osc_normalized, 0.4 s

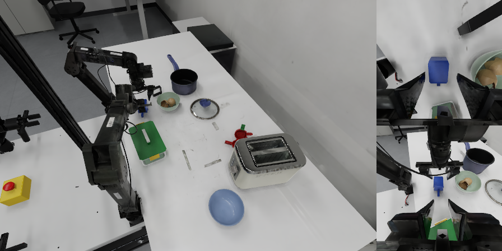R 142 120 155, 26 69 -68, 95 -30 5, 31. L 184 255 67, 1 -1 -100, 96 -29 1, 74. Camera 123 -568 798, 24 58 -78, 92 -39 0

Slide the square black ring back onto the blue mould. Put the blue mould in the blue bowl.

[0.047, 0.194, -0.295, -0.086, 0.058, 0.003, 0.31, 0.141, 0.134, 0.121, -0.099, 0.001, 0.201, -0.72]
